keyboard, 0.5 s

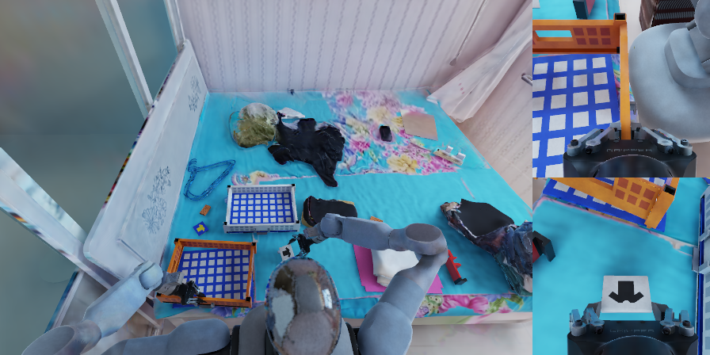R 116 1185 588, -52 85 3, -27 -20 94, 69. L -261 1158 352, 56 83 -3, -6 0 -100, 12. Camera 1236, 0 74 67, 100 0 0

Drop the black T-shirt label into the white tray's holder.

R> a42 r22 w30 i17 q16 l16 x15 L> x12
